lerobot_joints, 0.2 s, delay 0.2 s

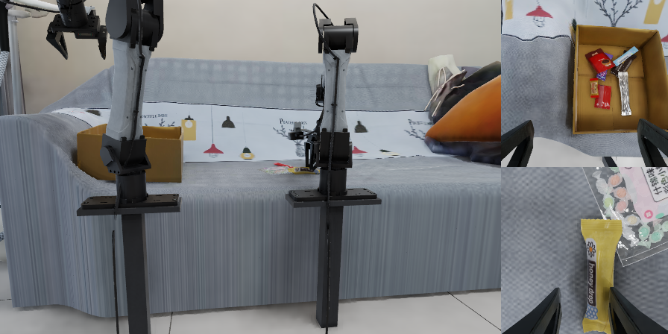R joints -18 102 63 -59 -19 -109, 270 -263 33, -4 36 -93, 100 -1 -4, 43. L joints 49 77 105 -88 28 38, 231 373 348, 64 2 -77, 5 -100 2, 90. Camera -790 80 226, 97 -14 -18, -14 -99 0
{"right_j1.pos": -18.5, "right_j2.pos": 102.4, "right_j3.pos": 62.6, "right_j4.pos": -59.2, "right_j5.pos": -19.1, "right_j6.pos": -109.1, "right_grip.pos": 44, "left_j1.pos": 48.7, "left_j2.pos": 76.6, "left_j3.pos": 104.6, "left_j4.pos": -88.0, "left_j5.pos": 28.1, "left_j6.pos": 38.1, "left_grip.pos": 92}

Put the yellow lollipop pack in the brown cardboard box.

{"right_j1.pos": -17.6, "right_j2.pos": 104.1, "right_j3.pos": 60.6, "right_j4.pos": -52.7, "right_j5.pos": -19.1, "right_j6.pos": -107.6, "right_grip.pos": 43, "left_j1.pos": 48.7, "left_j2.pos": 76.6, "left_j3.pos": 104.6, "left_j4.pos": -88.0, "left_j5.pos": 28.1, "left_j6.pos": 38.1, "left_grip.pos": 92}
